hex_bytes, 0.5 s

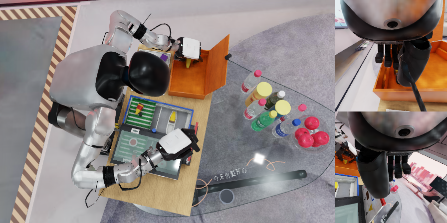R 95 1081 161, 52 85 -9, 59 -28 76, 37, tips 6 86 207, -10 173 199, -14 78 131, -32 79 122, -52 87 115. L 106 1260 607, -10 97 -21, -99 -6 16, 37, tips -56 -91 194, -71 -176 185, -50 -79 119, -66 -79 108, -83 -83 96. Camera 1457, 0 96 27, 100 0 0

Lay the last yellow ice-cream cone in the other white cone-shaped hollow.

8008008008008008009CA80080080080080080080080080080080080080080080080B7F27D98087F9807FFF7F47BB80D809881801800800800800800800800800800
